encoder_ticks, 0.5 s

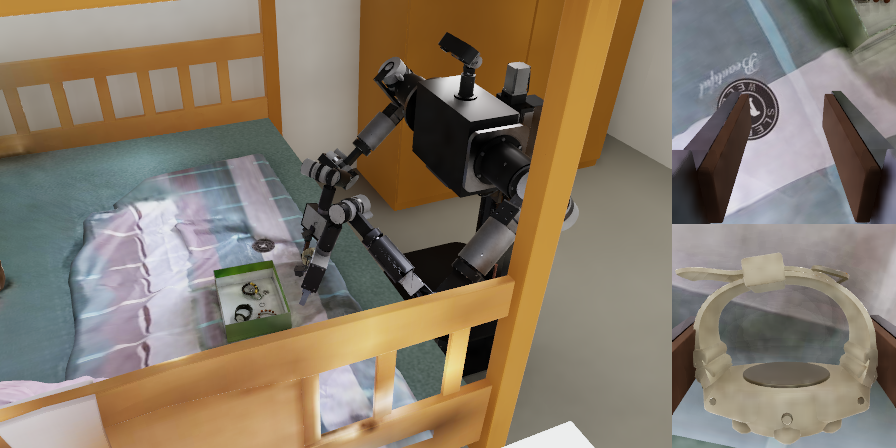R joints 140 -97 -128 -81 19 108 31, 482 -86 66, 30 7 -95, 22 -97 0, 60. L joints -137 -81 143 -99 -32 105 -29, 611 262 200, 32 -9 -94, -49 -87 -8, 30. Camera 959 1473 1308, -28 -78 -56, -94 34 0
3644,941,587,1127,2261,3273,2399,60,485,1124,3669,917,1682,3238,1714,30

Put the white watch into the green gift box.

3778,863,652,1381,2282,3137,2351,19,485,1124,3669,917,1682,3238,1714,29
